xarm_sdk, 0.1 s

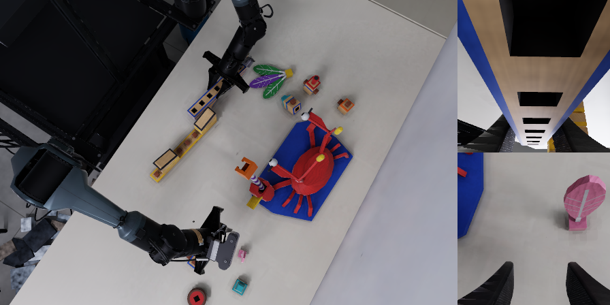R 464 -233 91, 41 29 -86, 27 -94 -19, 41. L 208 110 45, -11 -63 -77, 98 -19 1, 31. Camera 453 -195 964, -12 18 -98, 84 55 0
right.set_servo_cartesian([464.3, -232.5, 90.7, -167.5, -27.8, 10.3])
right.set_gripper_position(346)
left.set_servo_cartesian([207.6, 109.8, 44.6, 179.4, 40.0, 78.9])
left.set_gripper_position(267)

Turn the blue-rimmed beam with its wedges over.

right.set_servo_cartesian([464.2, -232.5, 90.8, -167.5, -27.8, 10.4])
right.set_gripper_position(339)
left.set_servo_cartesian([202.8, 109.2, 40.7, 180.1, 39.8, 78.9])
left.set_gripper_position(0)
